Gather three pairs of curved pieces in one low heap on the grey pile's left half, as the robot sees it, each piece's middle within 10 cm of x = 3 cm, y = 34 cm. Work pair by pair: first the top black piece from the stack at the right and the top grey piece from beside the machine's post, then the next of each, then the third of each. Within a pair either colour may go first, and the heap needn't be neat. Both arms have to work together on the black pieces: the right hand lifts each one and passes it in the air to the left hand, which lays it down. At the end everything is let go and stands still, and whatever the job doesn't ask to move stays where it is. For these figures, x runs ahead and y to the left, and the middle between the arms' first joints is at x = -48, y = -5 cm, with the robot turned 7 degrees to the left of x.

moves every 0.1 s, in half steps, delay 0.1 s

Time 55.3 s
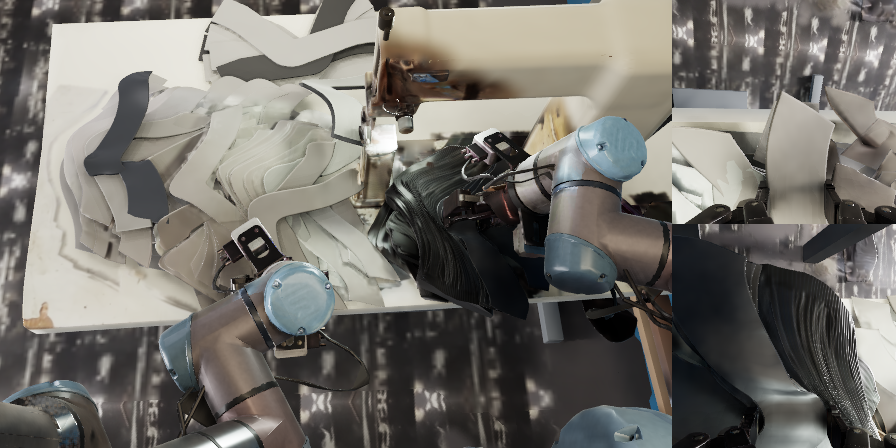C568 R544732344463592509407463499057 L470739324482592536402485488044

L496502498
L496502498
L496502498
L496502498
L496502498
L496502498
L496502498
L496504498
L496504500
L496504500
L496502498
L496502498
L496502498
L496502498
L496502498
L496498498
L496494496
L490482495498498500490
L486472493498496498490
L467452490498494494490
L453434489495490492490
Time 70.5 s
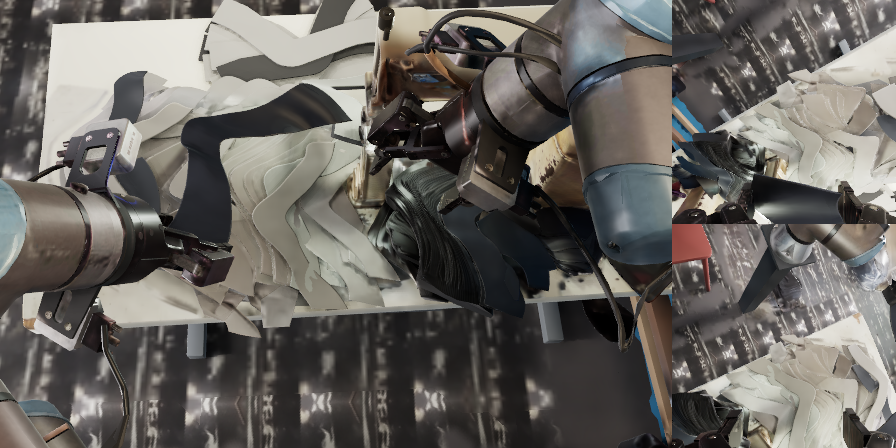C568 R512650321459591501415461535079 L459656309528590534413509549068

L502504502
L503514514502500502490
L506530532504498502490
L508550554504496502490
L505570576506492502490
L498592594506490502490
L487612609508488503490
L472630618510488503490
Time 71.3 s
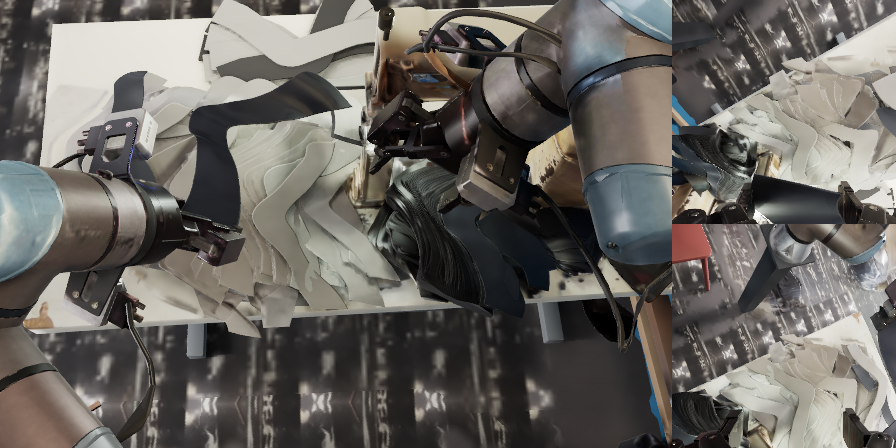C568 R512650322459591501415461535079 L460664318526589537412507547068

L454648621510486505490
L434660619512484505490
L413670610512484505490
L394674597512482507490
L379674580512482507490
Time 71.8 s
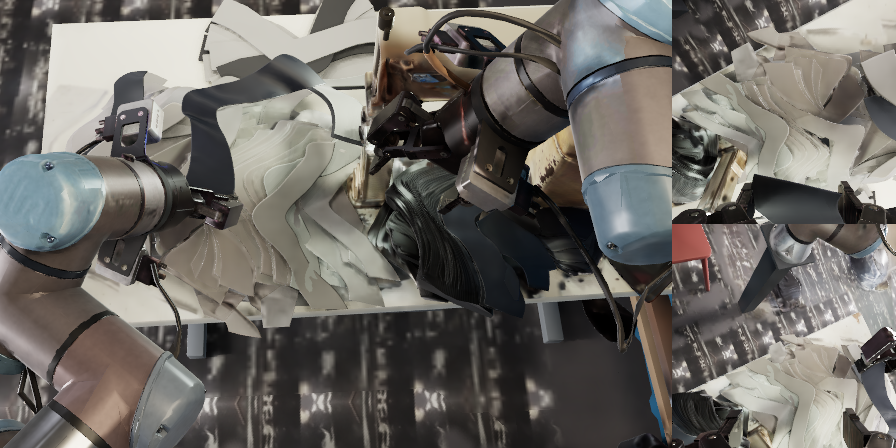C568 R512650321459591501415461535079 L453685336521587543408502540068

L368668559510484507490
L362660539510484507490
L361646521510484507490
L368632505509486507490
L377614492509486507490
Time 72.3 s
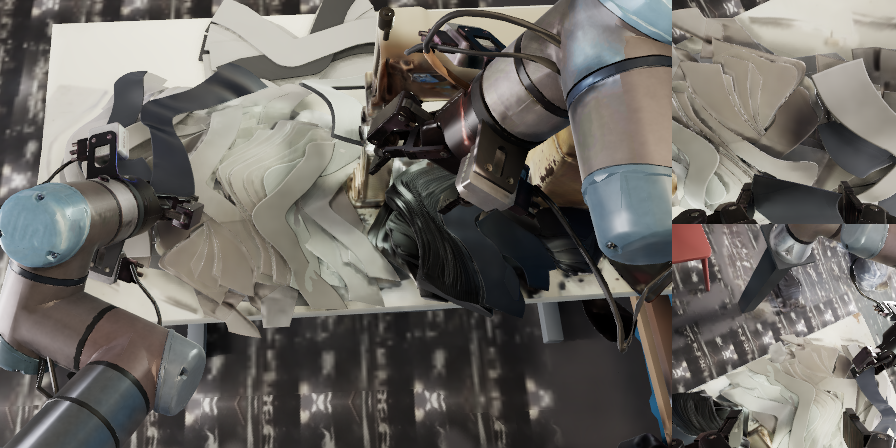C568 R512650322459591501415461535079 L432712346513585551405496531068

L393594483507488508490
L412574480504490506490
L435552482504494506490
L459534487
L475520492
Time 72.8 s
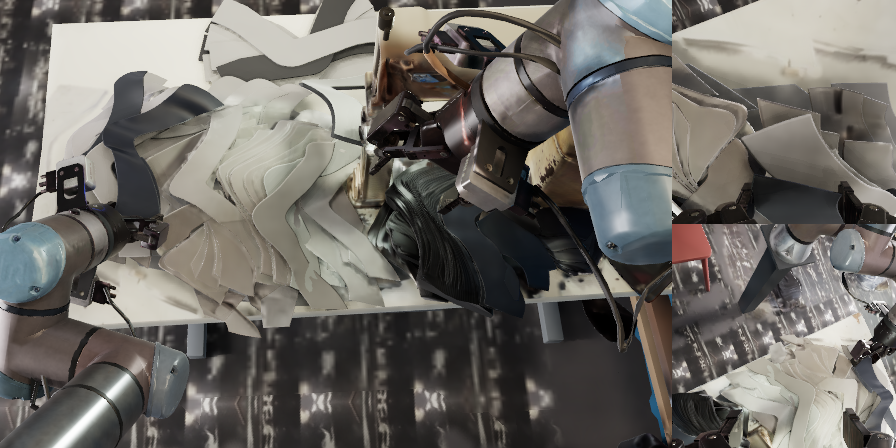C568 R512650321459591501415461535079 L418724344508584554404492526068

L488512495
L494506496
L496504498
hold
hold
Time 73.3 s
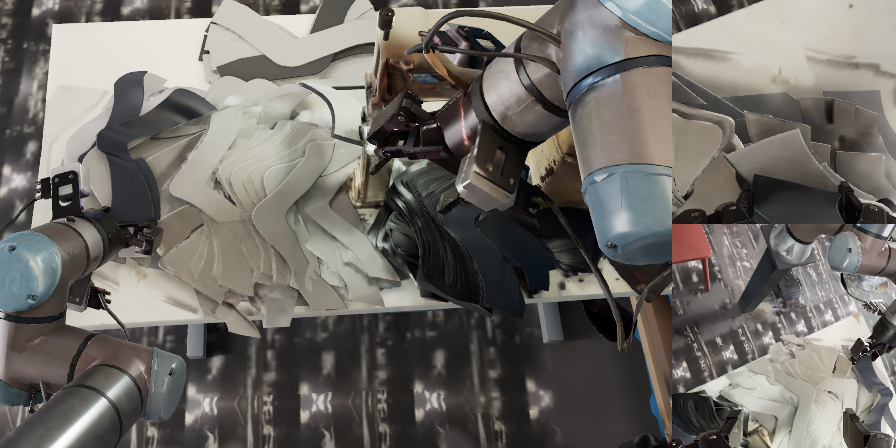C568 R512650321459591501415461535079 L417725343507584554404492526068

hold
hold
L500498498500500500514
L500498500500500500514
L502496500500500500514
L502496500500500498514
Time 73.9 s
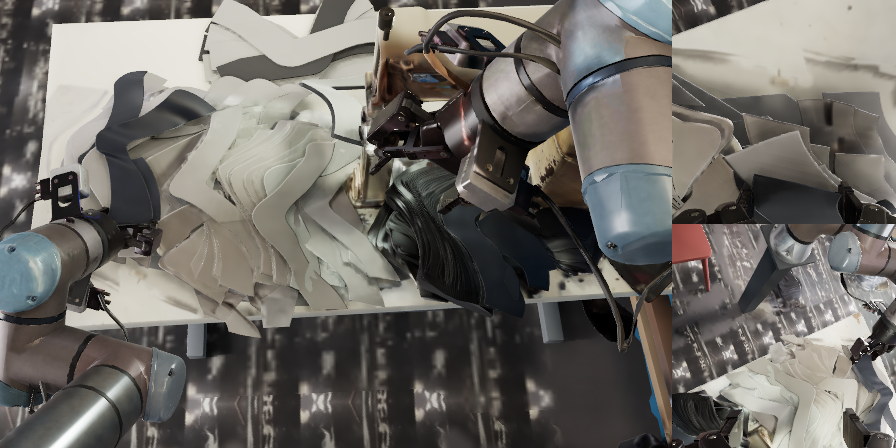C568 R512650321459591501415461535079 L416725343507584554404491526071

L502490496498500500508
L502484494
L512466493496504504500
L520452493494506506500
L549432507493512512500
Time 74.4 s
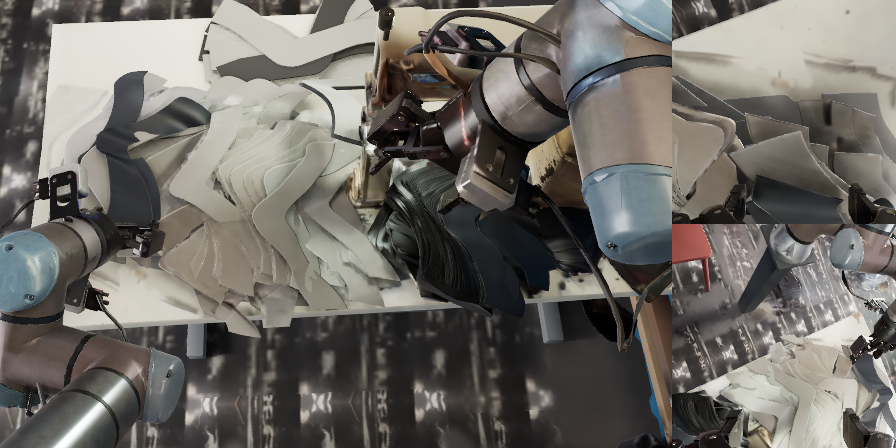C568 R512650321459591501415461535079 L417724342507584553404491526081

L575416519489518517500
L567430520491516513500
L553448517493512510500
L531468510496506506500
L516482505
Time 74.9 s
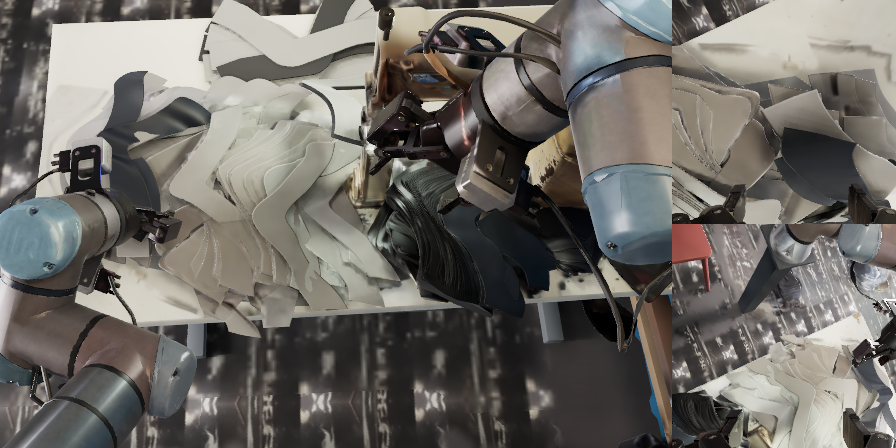C568 R512650321459591501415461535079 L425714344505587549407486534081

L508490503
L504494502
L502496502
hold
hold
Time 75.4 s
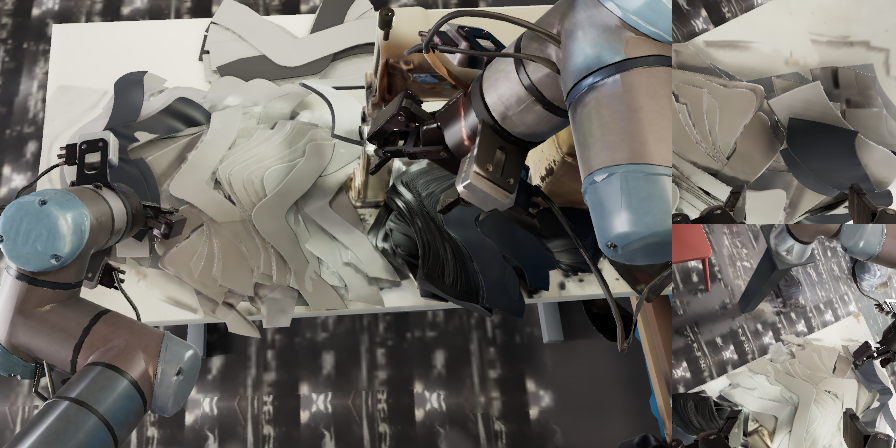C568 R512650321459591501415461535079 L426712344504587549407485534081

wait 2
R506512506
R530548522502498498500
R561600542506494498500
R602664557508490495500
R640724561510486493500
R619690546508488493500
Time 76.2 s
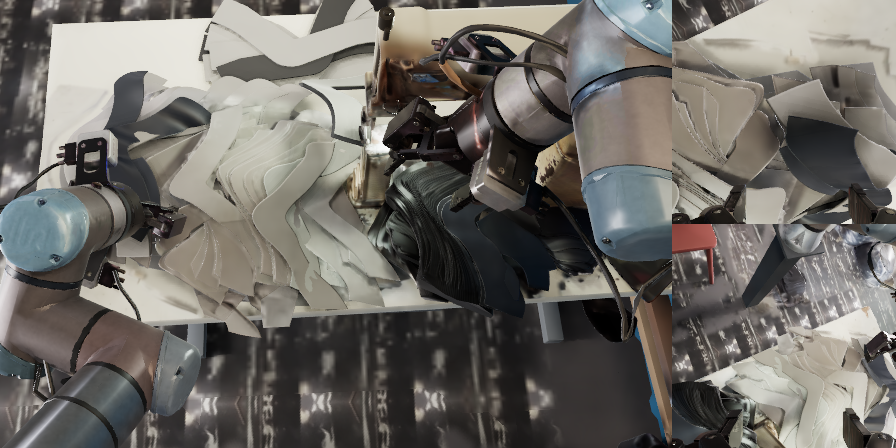C568 R521663327460592502414461532079 L426712345504587549407486534081

R640724531508486493500
R653750506510484493500
R624704498508488495500
R632728471508486495500
R629736444508484495500
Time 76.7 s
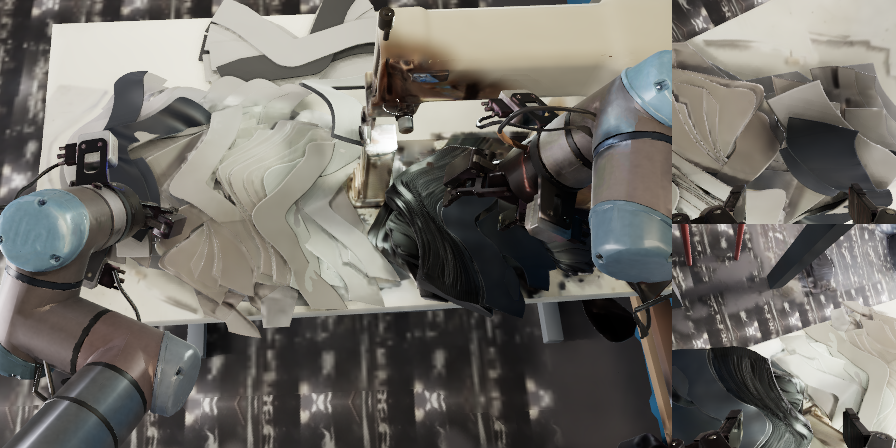C568 R541697331463593504410463524079 L426712345504587549407486534081

R599686447506486496500
R591690428506486496500
R577678417506486496500
R563662414506488498500
R545630425504490498500
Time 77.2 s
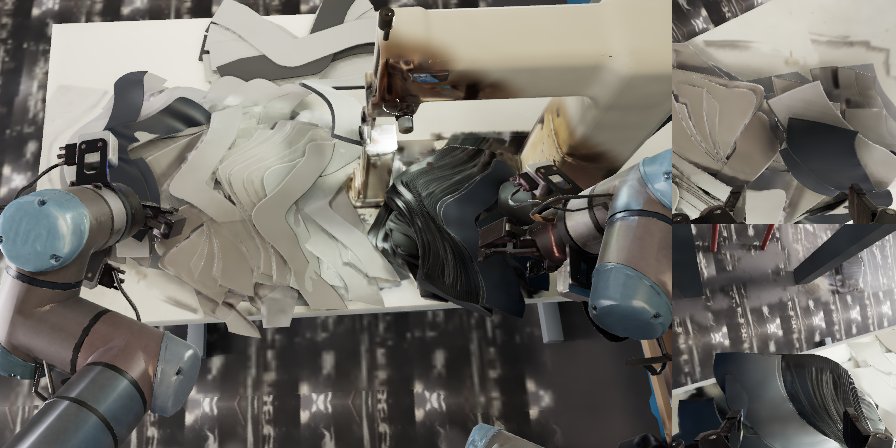C568 R555723323464593504408464517079 L426712344504587549407485534081

R528588444502492500500
R514552465
R507528480
R501514490
R500508494
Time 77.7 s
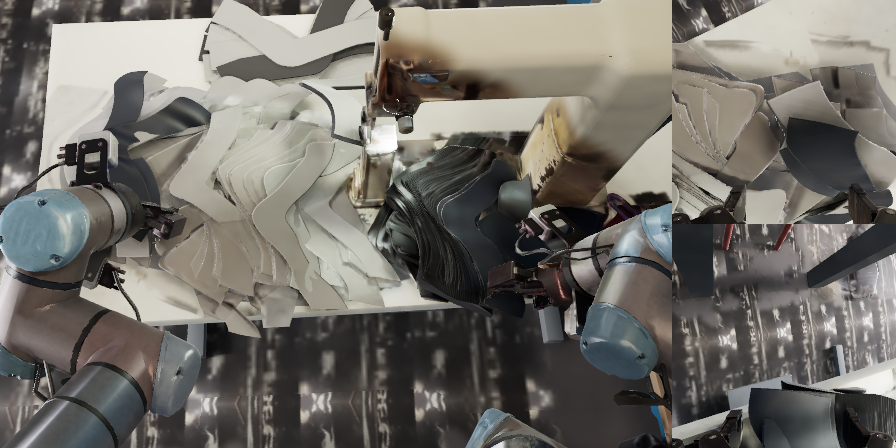C568 R560736315465593504407464513079 L426712344504587549407485534081

R500504496
hold
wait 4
L527508510494506504500
L590530532483520515500
L678560551468538534500
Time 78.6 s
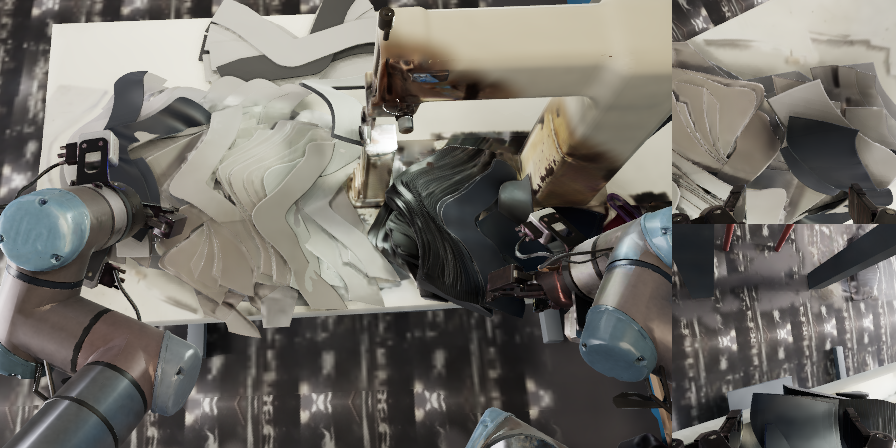C568 R560737314464593504407464512079 L427712345504588548407485535081

L758586553459556551500
L725576541467548544500
L740582524469552550500
L701570507477544542500
L646552500484532531500
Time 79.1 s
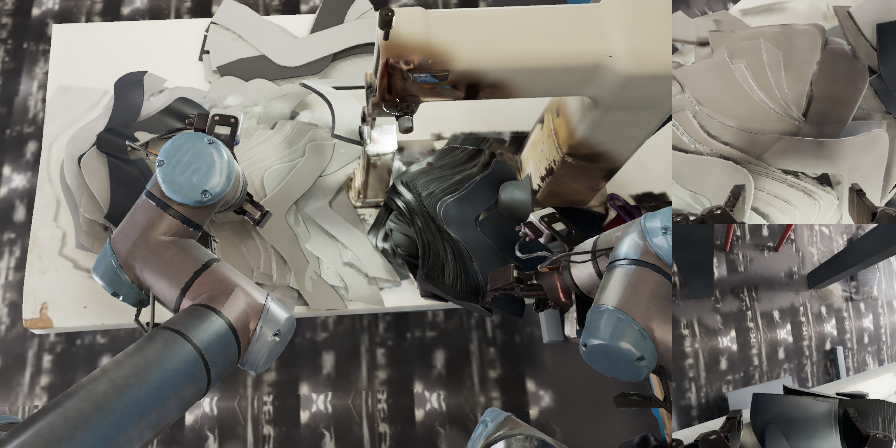C568 R560737314464593504407464513079 L458722352495594533422475558081

L596534498489520521500
L552520497493512512500
L524510498496506506500
L510506499
L504504500
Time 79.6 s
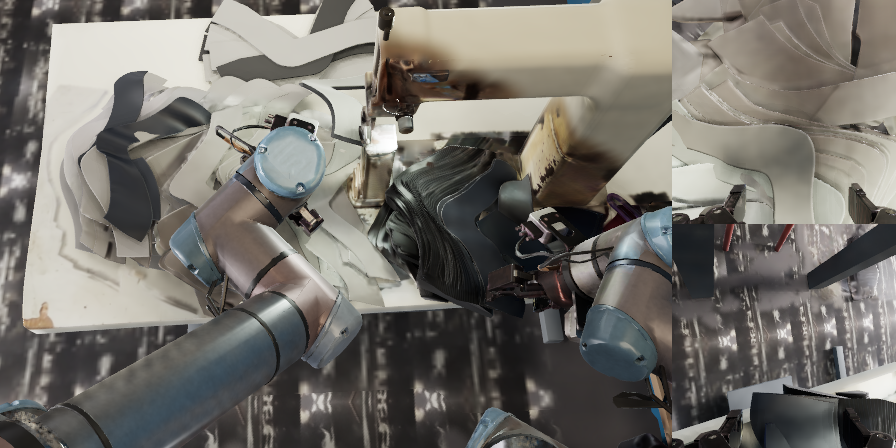C568 R560737314464593504407464512079 L472727352488595529432471568081

hold
hold
hold
hold
hold
R500502502 L498500500500500500466
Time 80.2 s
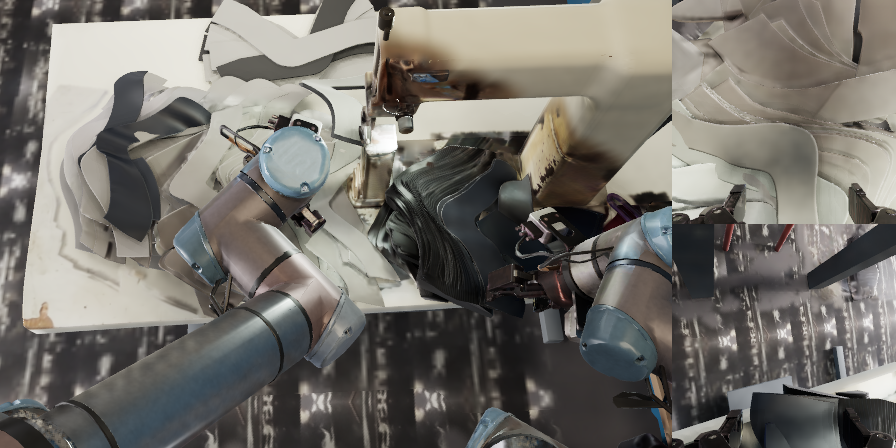C568 R560737314464593504407464512079 L473728352487595528433471568081

R498504502 L500502500500500500466
R498506502 L500504502500500500466
R498508500 L502506502
R496508500 L502508502500500500480
R496510500 L502508502500500500495
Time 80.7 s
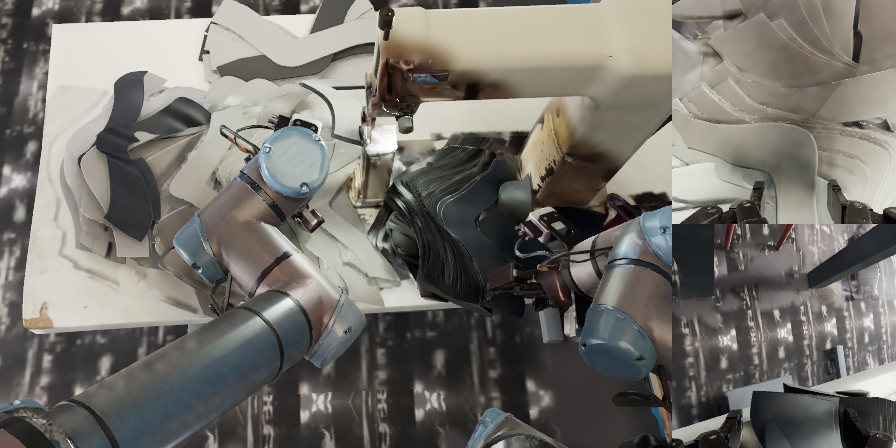C568 R560738315465593504407464512079 L473728352487595528433471568047

R496510500 L502508502
R496510500 L502508502
R496508500 L502508504
R496506500 L502508502498498502500
R496506498 L500508502
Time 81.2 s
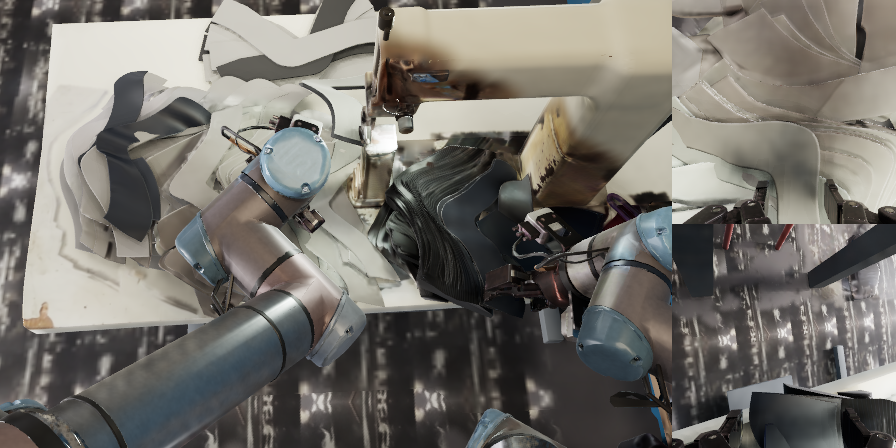C568 R560739315465593504407464512079 L473729353487595528433471568047

R496508498 L500508502
R498508498 L500506504
R498508498 L500508504
R498508500 L500508504
R498506500 L500508504
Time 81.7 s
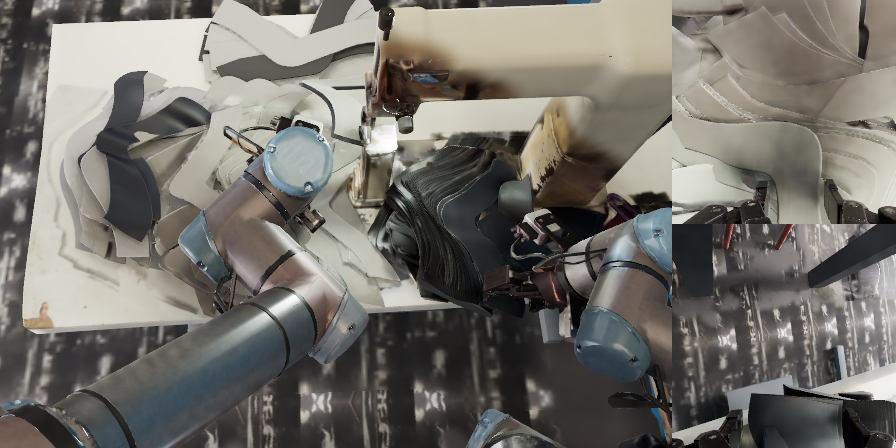C568 R559740315465593504407464512079 L473730353486595527433471568047

R496506500 L500508504
R496506498 L500508504
R498504498 L500508502
R498504498 L500508502
R498504498 L498508502
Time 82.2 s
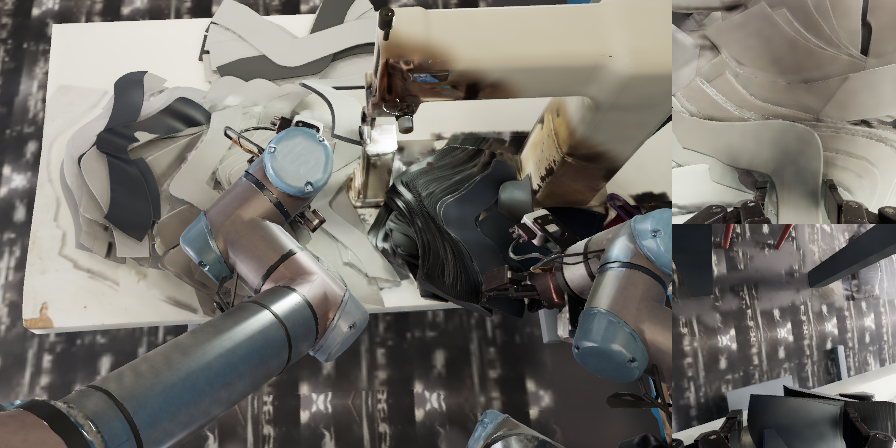C568 R559740315465593504407464512079 L473731353487595528432471568047

R498504498 L498508502
R498506498 L498506502
R498506500 L500504500
R498506500
R498506500
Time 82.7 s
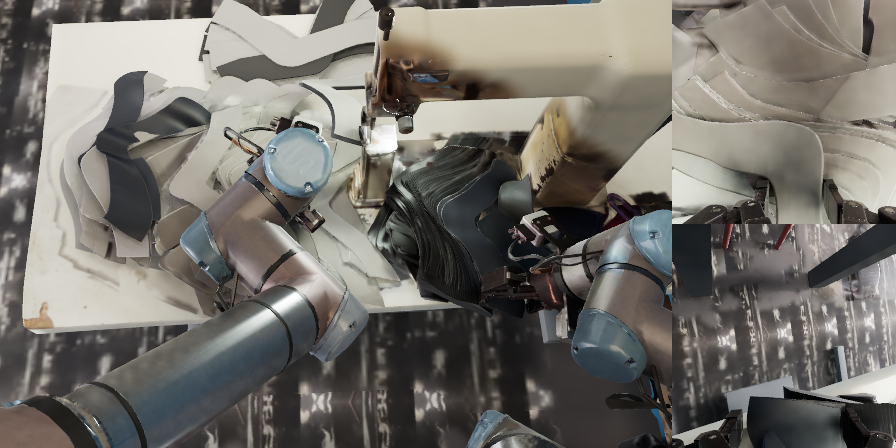C568 R559741315465593504407464512079 L473732354487595528432471568047

R498506500
R496506500
R496506500
R498506500
R500500500
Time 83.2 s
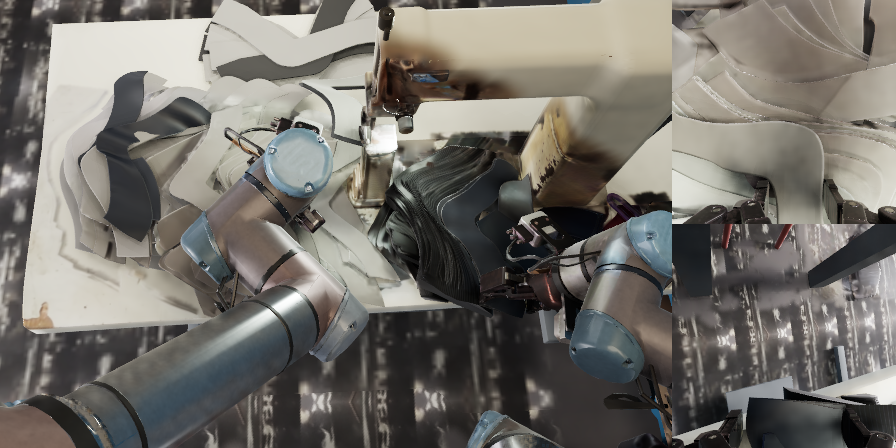C568 R558742315465593504407464512079 L473732354486595528433471568047

hold
hold
R502496498
R502494498
R504494496
R504494498
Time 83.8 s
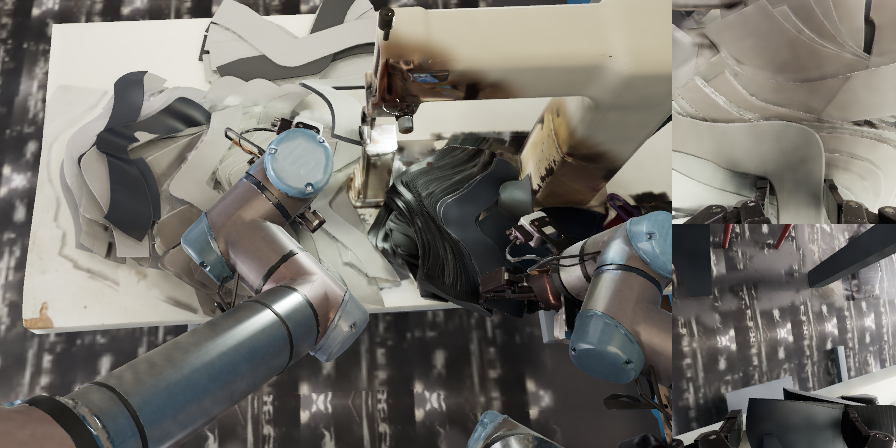C568 R558742315464593504407464512079 L473732353486595527433471568047

R504494500
R502496500
hold
hold
hold
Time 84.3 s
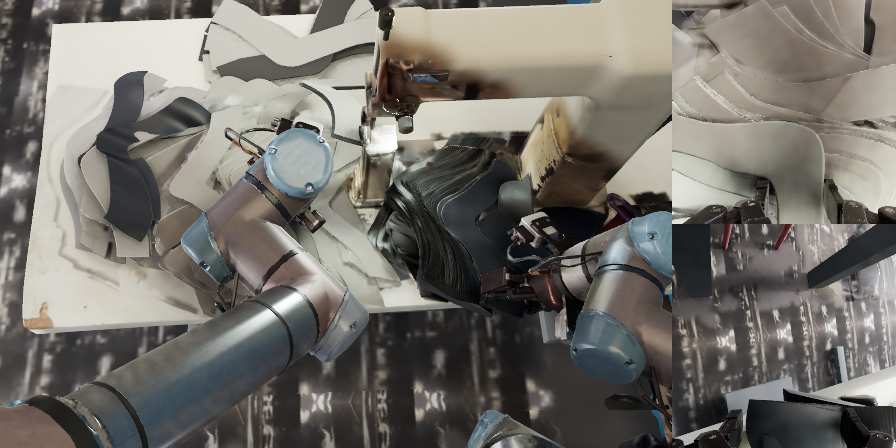C568 R558741314464593504408464512079 L473732353486595527433471568047

L500500500500500500475
L500498500500500500475
R502500500500500500476 L500498500500500500475
R500500500500500500476
R500500500500500500476 L502498500500500500484
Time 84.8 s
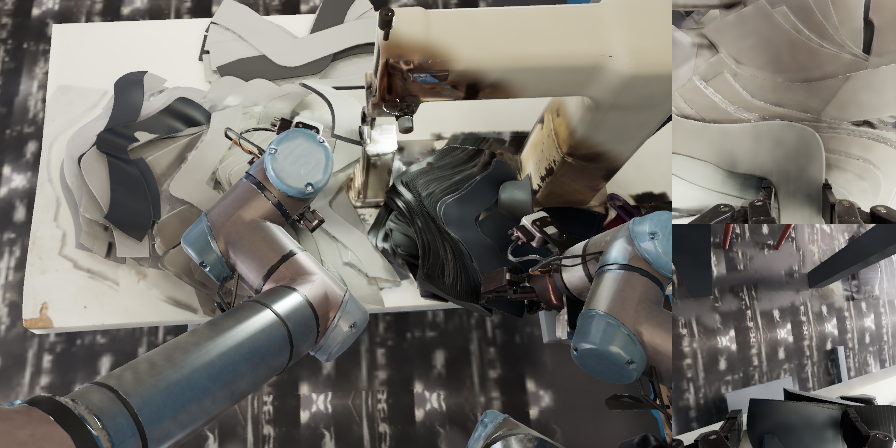C568 R559741315464593504407464512079 L473732353486595528433471568039

L502498500500500500484
R498500500500500500485 L502498500500500500484
R498500500500500500485
R498500500500500500485
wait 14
L498496498
L498492498
L494480494500498498490
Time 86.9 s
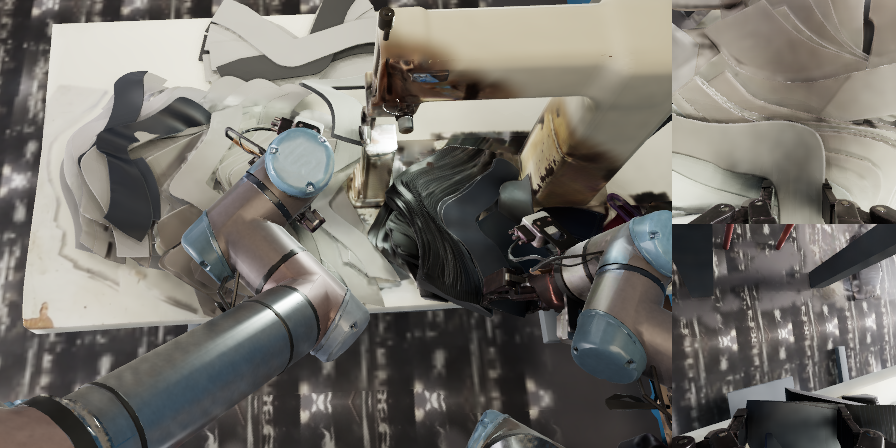C568 R559741315465594504407465512070 L473732353486595527433471568039

L490468493498496496490
L469448488497492492490
L453430487495488488490
L423412485493484482490
L399398485493480480490
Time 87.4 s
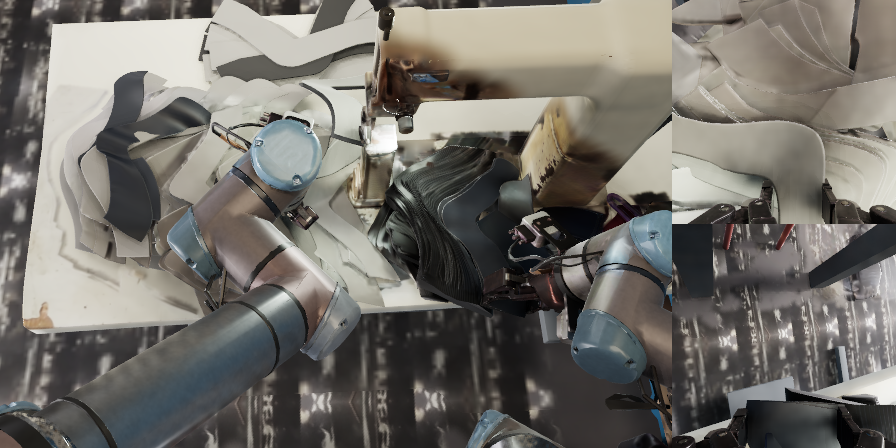C568 R559741315465594504407465512070 L469725352489596526429474566039

L393402485493480480490
L395410487493480480490
L421436491495486486490
L449458493497490490490
L472476496498494494490
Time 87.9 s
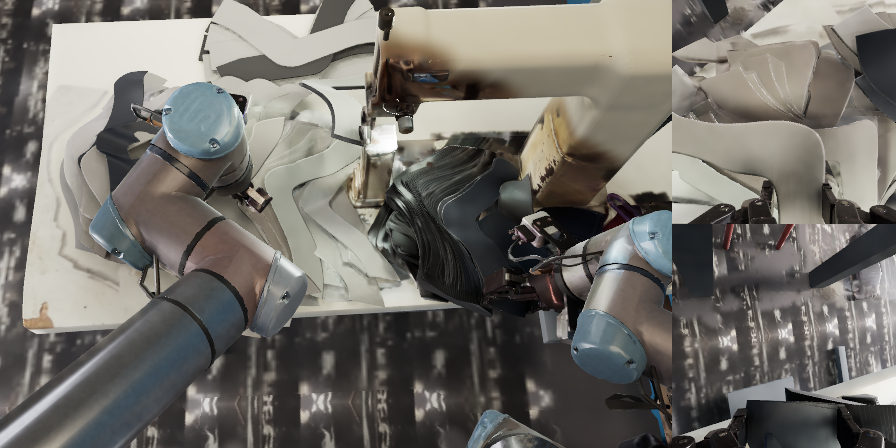C568 R559741315465594504407465512070 L455713350495598521421483559039

L486488499
L494494500
L498496500
hold
hold
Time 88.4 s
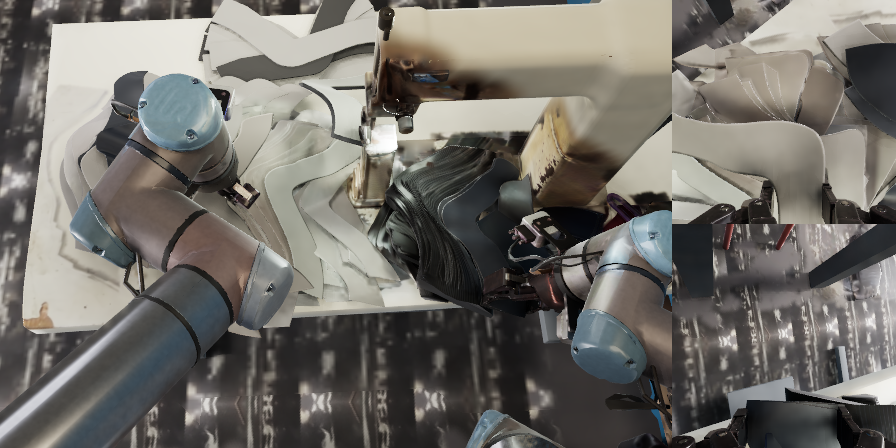C568 R559741315465594504407465512070 L453711350497598521420485558039

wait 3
L491502509
L464508530496502500490
L424514561490502497490
L378524590484502493490
L331534613481504489490
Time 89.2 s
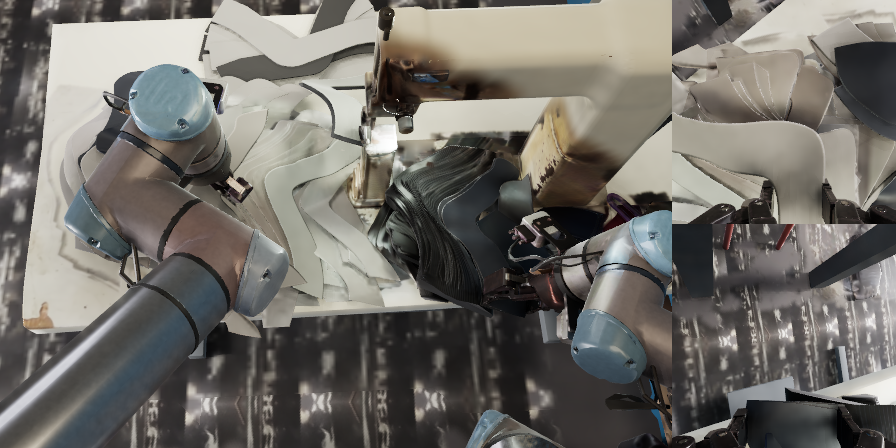C568 R559741315465594504407465512070 L448712354497598518420487559039

L291544622481504487490
L328538595485502489490
L319540586489502487490
L328540569491502487490
L353534554493502488490
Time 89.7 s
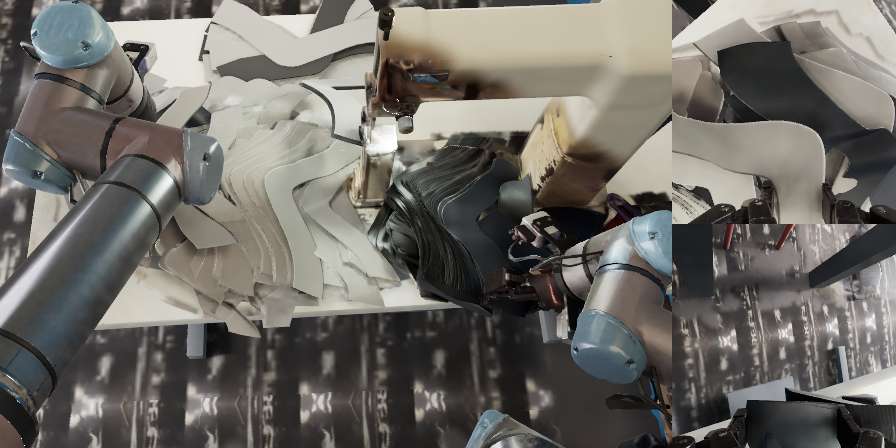C568 R559741315465594504407465512070 L424716369503599511421496561039

L392526537495502490490
L433518520498500494490
L463512510
L482508505
L492504503
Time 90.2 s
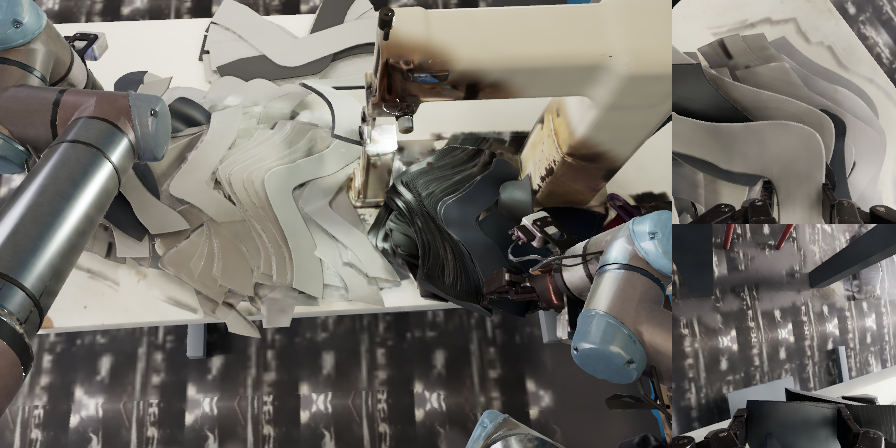C568 R559741315465594504407465512070 L408720374507599509421501561039

L496504502
hold
hold
hold
hold
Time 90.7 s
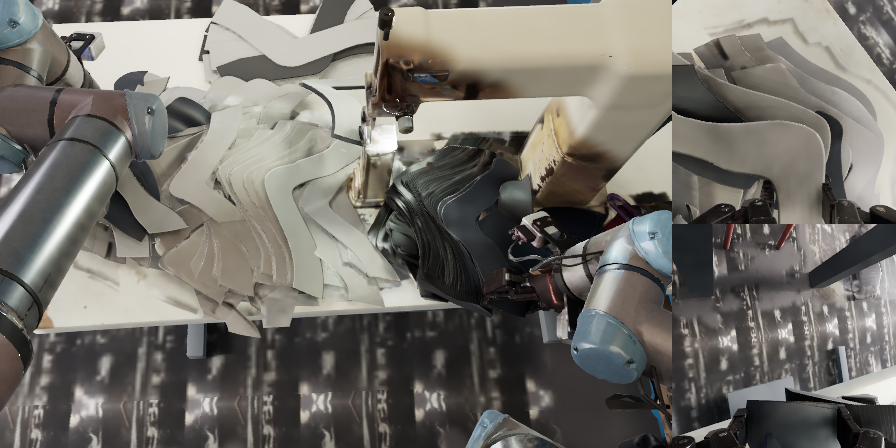C568 R559741315465594504407465512070 L408720375508599508421501561038

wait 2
L502498498500500500514
L500496498500500500514
L500496498500500500514
L500496498500500500514
R496498500 L502494498498498500508
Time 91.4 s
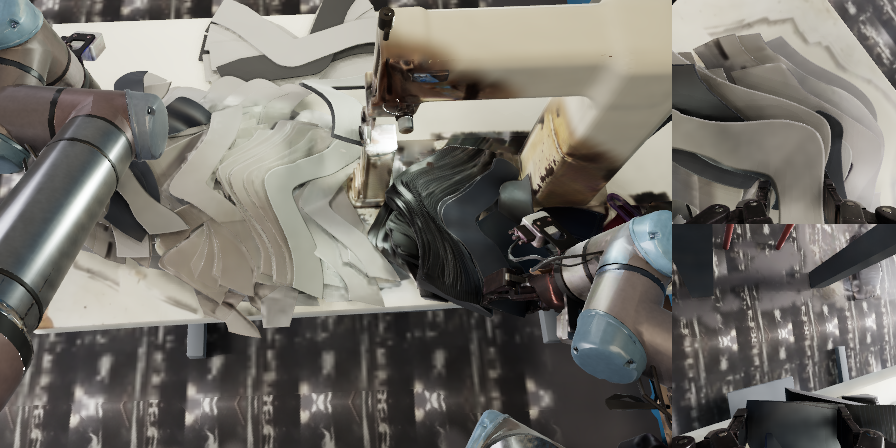C568 R559741315465594504407465512070 L408720375508599508421501561049

R496496498 L504492496
R494488494 L509488491496494502500
R491484491 L513482487496490504500
R483472481500492502490 L525470476492480507500
R478462473500486502490 L534460468491472509500
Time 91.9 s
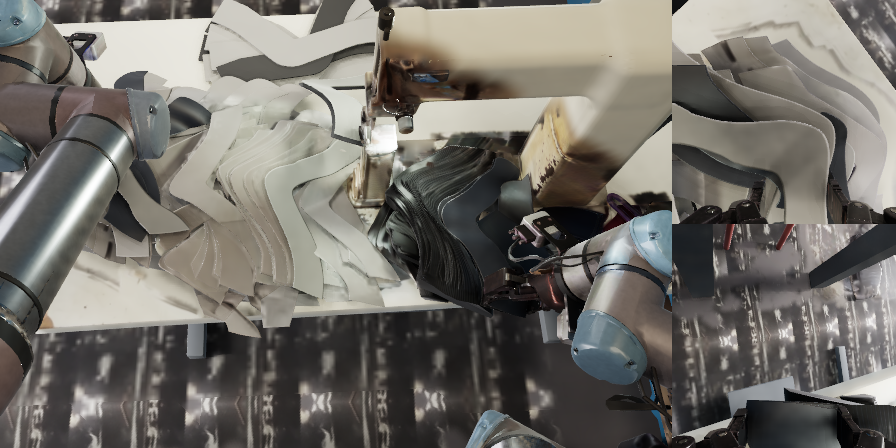C568 R559740314465594504407465512070 L409719373507600507419501559053

R467446460500474502490 L547444455485460513532
R455434449500466502490 L556434444483452515532
R438426440500458502490 L564424438479444517532
R425422433498452502490 L570420431479442519532
R412418436498448502490 L572418429477440520518
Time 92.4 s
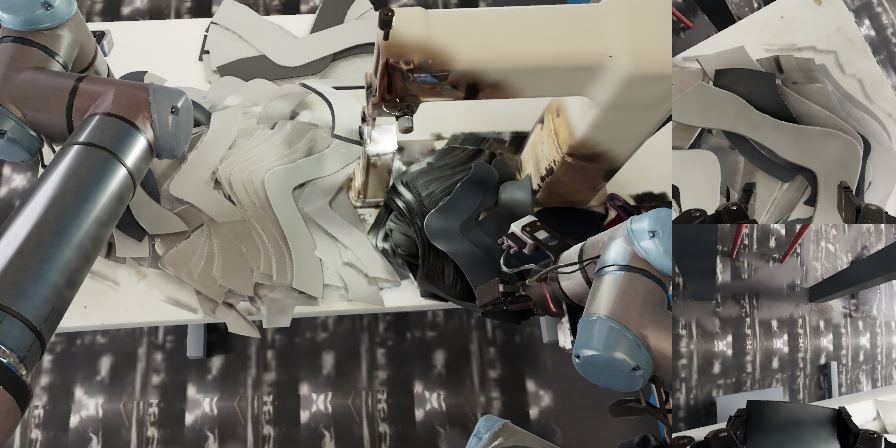C568 R553732308464593499407464500070 L416711367500600500409500541074

R400418438498444502490 L573416427477438520500
R390418447498442502490 L573416427477438520500
R383418456500440502490 L573414427477438520500
R376416468500440502490 L573414427477438520500
R372416478500440502490 L573414427477438520500
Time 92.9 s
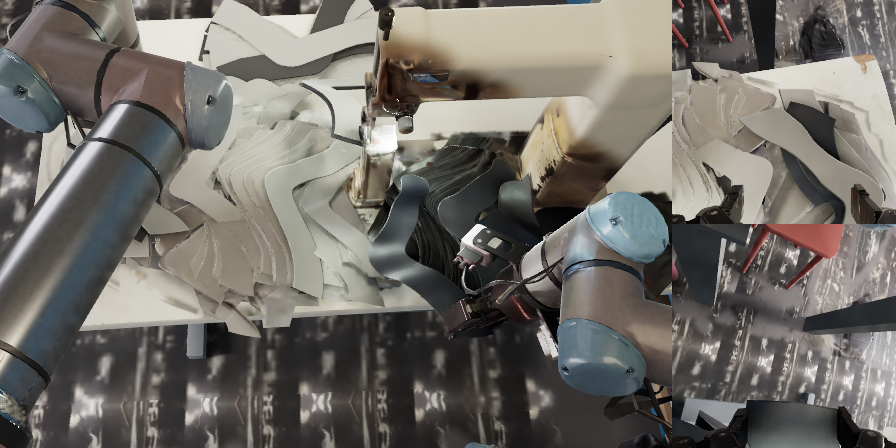C568 R538720300465593488411463473070 L427699356492599486401493511084

R369416493498440502490 L575414427477438520500
R370418500498442502490 L575414427477438520500
R371418512498454500490 L575414427477438520500
R371418520498464500490 L575414425477438520500
R372418528500476500490 L575416427477438520500
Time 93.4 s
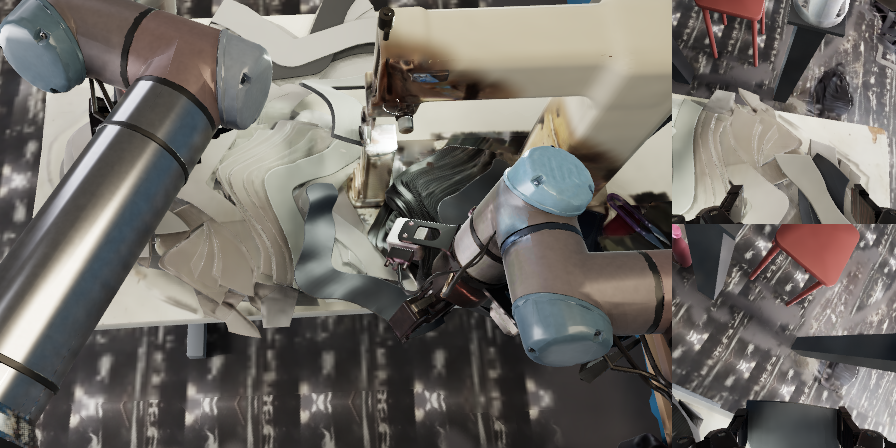C568 R519707299469593478423462449070 L439686345489595471404483480084

R374418534500486500490 L575416427477438520500
R374418540500492500490 L577418427475438520500
R377418544 L577418427475438520500
R391428543 L570426433477444518500
R402436540 L562432442481450515500
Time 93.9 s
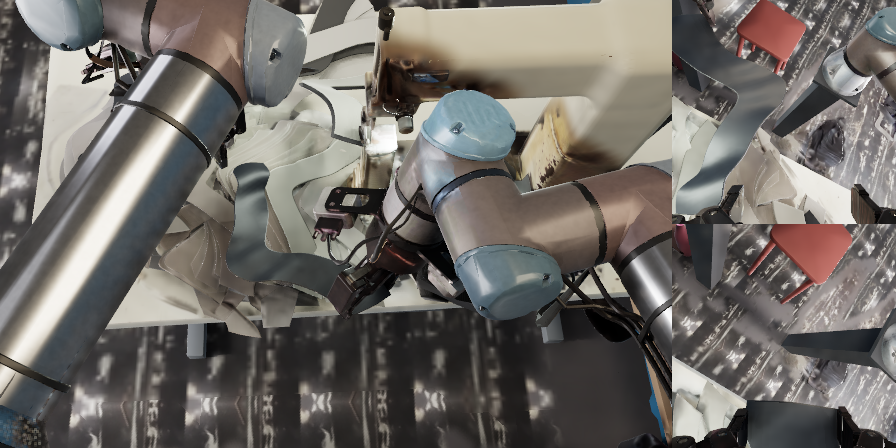C568 R500694304471593476427462442070 L450674334492590457417470453084

R432454529 L545452459487464511500
R455472519 L528468474490478507500
R475484510 L517484485494488504500
R486494505 L508492493498494502500
R492498503 L504496498
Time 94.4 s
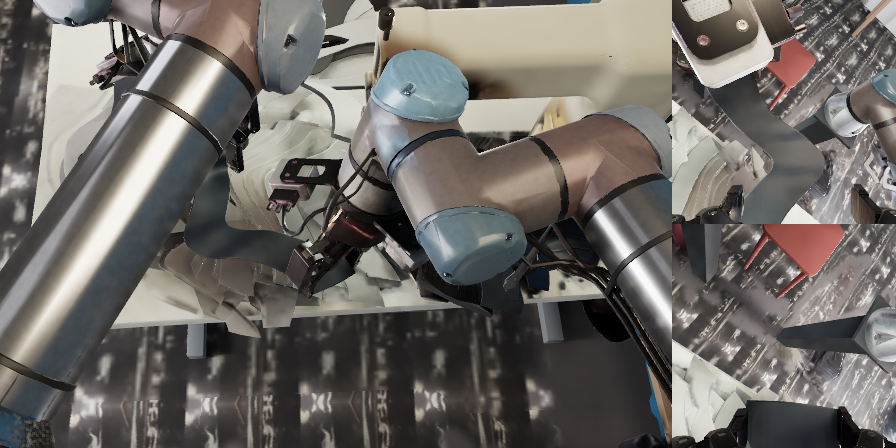C568 R490687309471593476428462442070 L457666327495586449428462442084

hold
hold
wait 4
L499518488
L495556460502498500500
L491596428504496500500
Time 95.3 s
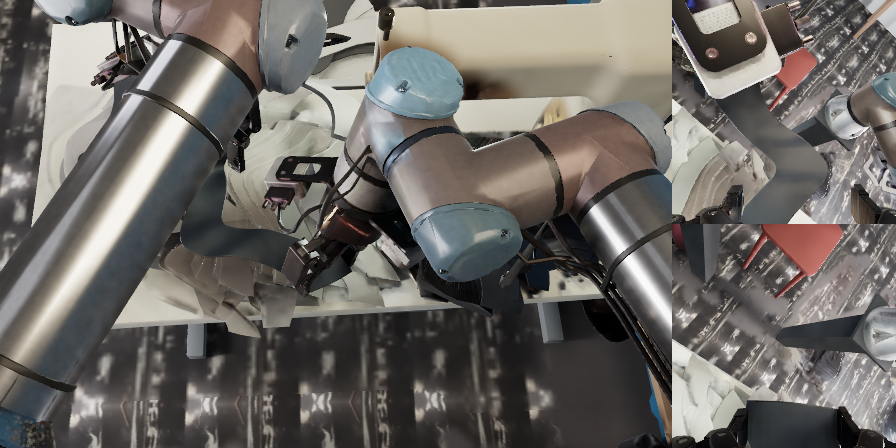C568 R490687309471593475428462442070 L457667327495586449429462441084

L489608419504494500500
L490588435504496500500
L493560454
L496534474
L497518486
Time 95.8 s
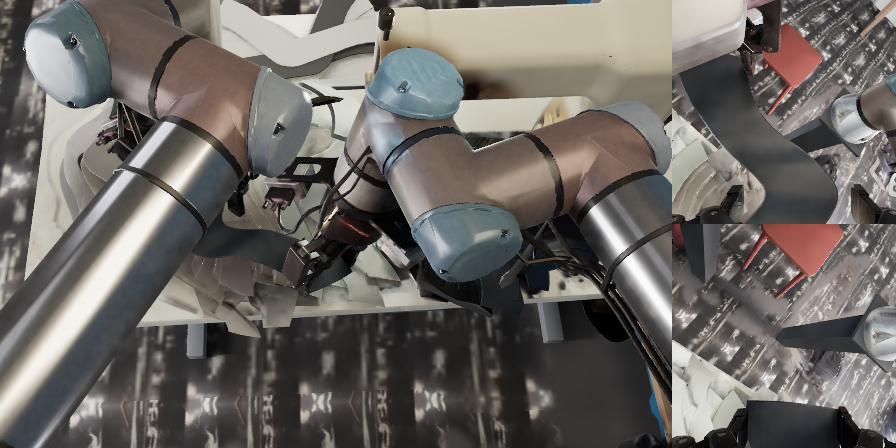C568 R490688309471592475428462442070 L456679318496587451430463439084

L499508492
L500504496
hold
hold
hold
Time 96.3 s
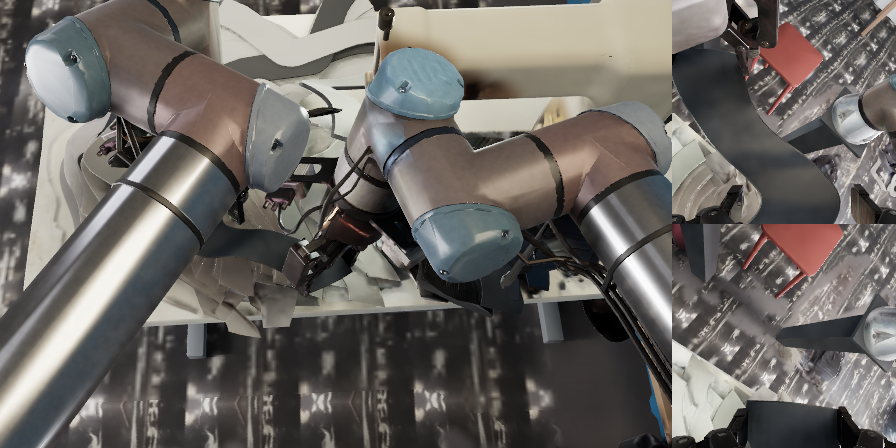C568 R490688309471593475428462442070 L456681317497587451430463439084

hold
L500498502500500500491
L500498502500500500491
L500498502500500500466
L500498502500500500466
L500500500500500500474
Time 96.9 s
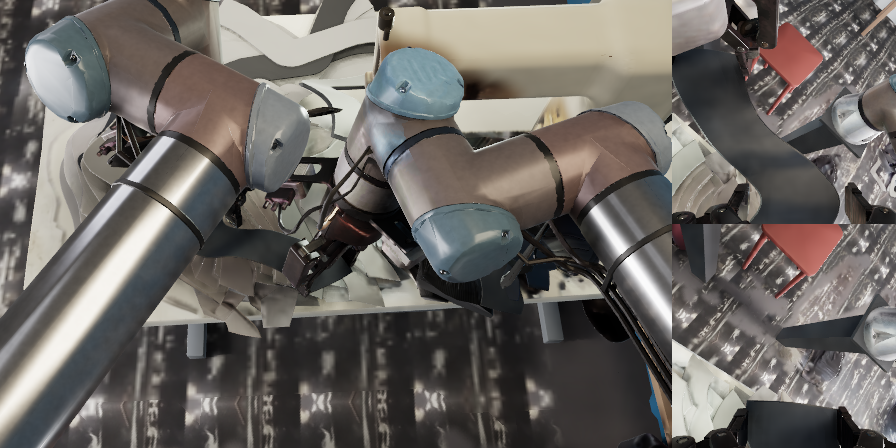C568 R490688309471593475428462442070 L456680317497587451430463439076

L498500500500500500475
L498500498500500500484
L498500498500500500484
L498500498500500500484
hold
R502500500500500500518
R502498500500500500518
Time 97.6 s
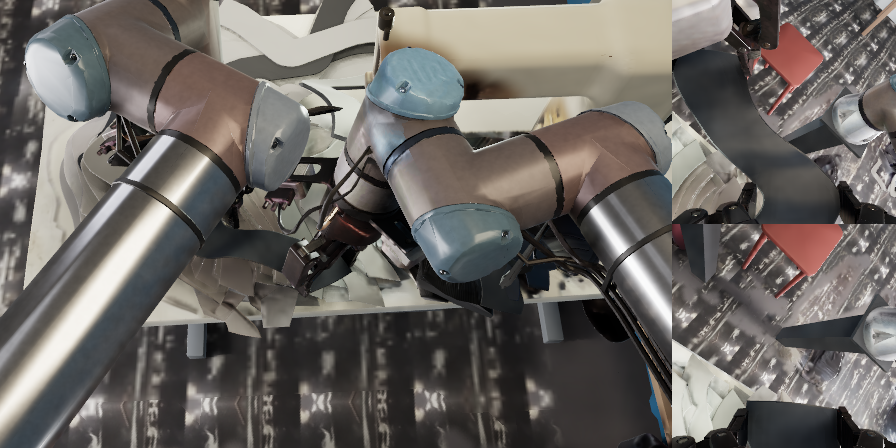C568 R490687309471592475428462442070 L456680317497587451430463439066

R502498500500500500518
R502498500500500500518
R508488499500500500512
R512480497
R528462496
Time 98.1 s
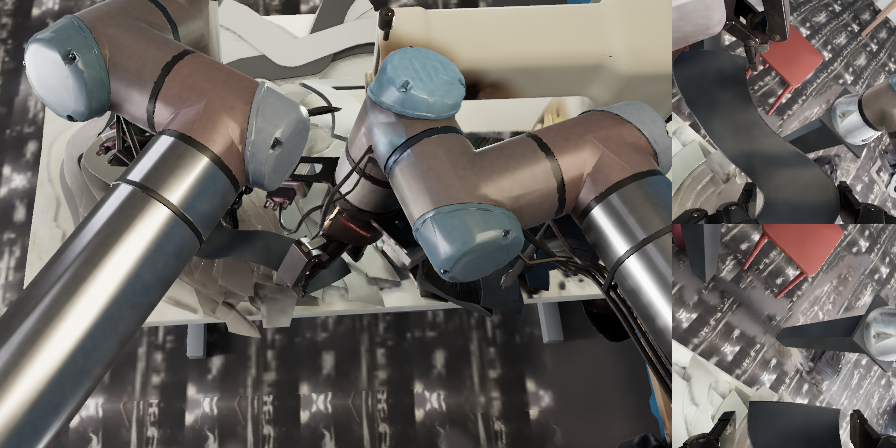C568 R490687309471593475428462442088 L456680317497587451430463439066

R540448495
R536454498
R526466498
R516480499
R508490499
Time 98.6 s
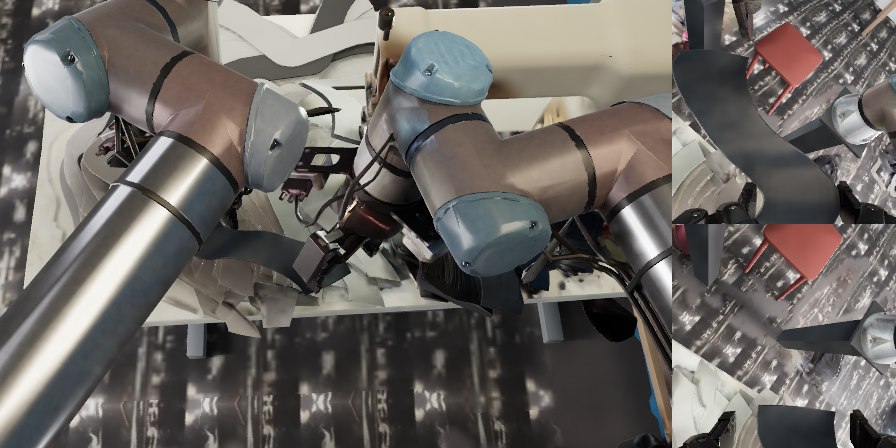C568 R495681309471593475428462442088 L455680317497587451430463439066

R504494500
hold
hold
hold
hold
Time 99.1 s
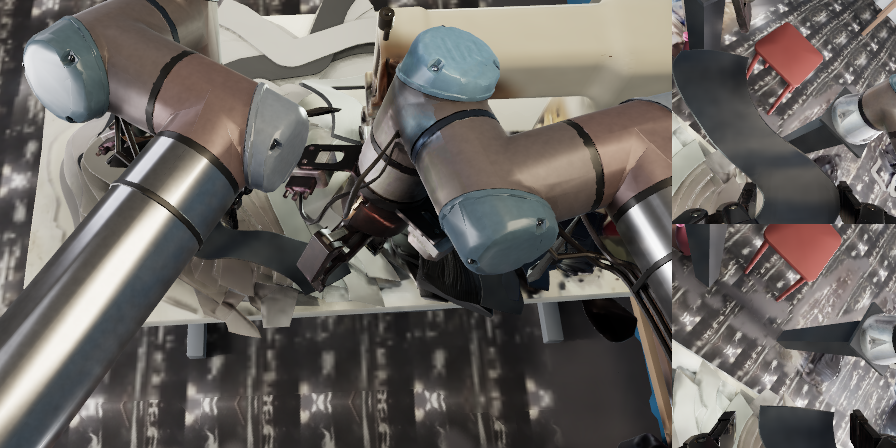C568 R496680308471593475428462442088 L455680317497587451430463439066

hold
L498502506
L491512523502506496490
L481524549503514492490
L467540578505522488490
L451558607507532484490
L432574633509540479490
L412590652511548477490
